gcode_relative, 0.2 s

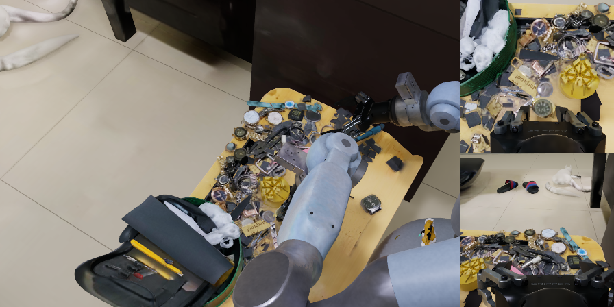R 423 -187 132, 81 16 -57, 17 -98 -4, 103. L 395 68 71, 26 2 -97, 5 -100 0, 40. Camera 181 600 1149, 31 -46 -83, -83 -56 0

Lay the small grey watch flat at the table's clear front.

T2 G91 G1 X-18.9 Y1.0 Z-1.3 A0.0 B-0.1 C-1.4 S0.0
